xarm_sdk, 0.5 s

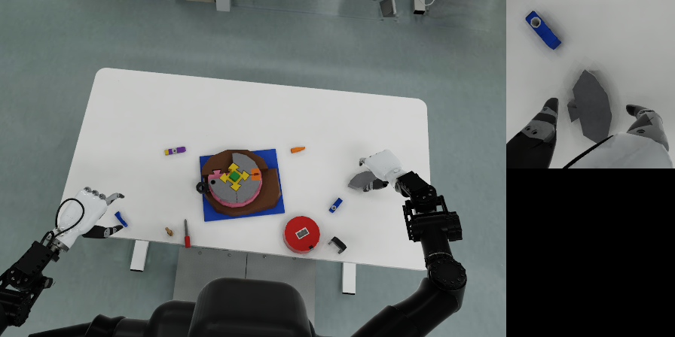R 499 -350 46, -5 20 -98, 97 24 0, 70, tips 22 111 191, 24 195 201, -4 127 155, -24 136 149, -45 144 144. L 296 329 180, 26 -64 -72, 94 -1 35, 68, tips 1 91 201, 0 189 213, 23 124 157, 41 135 149, 59 146 140. Camera 66 -23 1223, 34 1 -94, 9 -100 2
right.set_servo_cartesian([499.2, -349.9, 45.9, -179.8, -11.9, 103.8])
right.set_gripper_position(623)
right.move_thumb(22.1, 111.1, 191.5)
right.move_index(23.5, 195.5, 201.1)
right.move_middle(-4.2, 127.2, 155.0)
right.move_ring(-24.5, 135.7, 148.8)
right.move_little(-44.8, 144.5, 143.8)
left.set_servo_cartesian([295.7, 329.4, 180.3, 154.4, 36.9, 73.4])
left.set_gripper_position(592)
left.move_thumb(1.3, 91.5, 200.8)
left.move_index(0.2, 188.8, 213.2)
left.move_middle(22.6, 124.0, 157.2)
left.move_ring(40.7, 135.4, 148.8)
left.move_little(58.7, 145.7, 140.1)

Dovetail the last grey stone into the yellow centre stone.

right.set_servo_cartesian([499.2, -348.1, 34.2, -179.9, -11.9, 103.7])
right.set_gripper_position(531)
right.move_thumb(20.0, 114.6, 191.0)
right.move_index(21.7, 191.3, 202.8)
right.move_little(-44.7, 144.4, 143.8)
left.set_servo_cartesian([295.5, 329.4, 180.0, 154.4, 36.8, 73.4])
left.set_gripper_position(622)
left.move_thumb(1.5, 91.8, 200.9)
left.move_index(0.6, 188.1, 213.4)
